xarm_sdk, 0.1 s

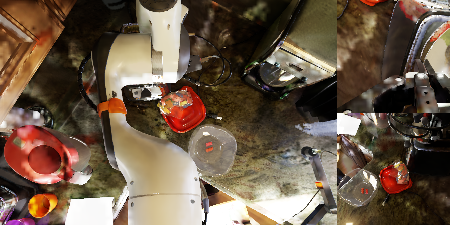R 645 -104 245, 0 1 -100, -2 100 1, 3. Camera 384 -60 996, 13 -4 -99, -25 -97 0
arm.set_servo_cartesian([644.5, -103.9, 244.8, 179.4, 0.2, -178.6])
arm.set_gripper_position(32)

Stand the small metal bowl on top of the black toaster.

arm.set_servo_cartesian([641.7, -103.1, 244.6, 179.4, 0.2, -178.6])
arm.set_gripper_position(295)
